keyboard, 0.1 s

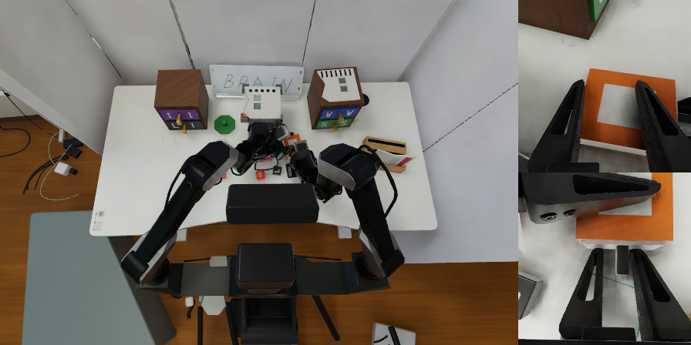R 133 969 372, -16 71 69, 97 -1 23, 27. L 121 941 437, 85 37 38, 40 4 -92, 46. Camera 983, 0 95 32, 100 0 0

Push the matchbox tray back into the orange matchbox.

R> x1
